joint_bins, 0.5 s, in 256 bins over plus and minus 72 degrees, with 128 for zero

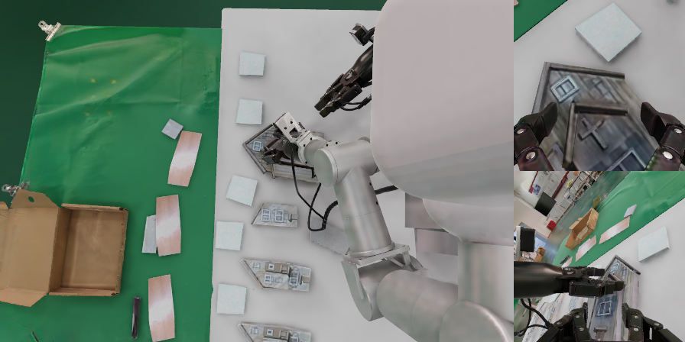R joints -17 38 -87 55 153 -75 -7, 125 -247 112, 64 65 -41, 15 -64 -76, 47. L joints -39 3 159 -88 9 69 -120, 249 -165 36, 35 -32 -88, -65 -76 1, 95. Camera 279 105 990, 2 -18 -98, -100 -9 0

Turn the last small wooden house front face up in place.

128 128 128 128 128 128 128 103 139 82 113 104 88 78 135 203
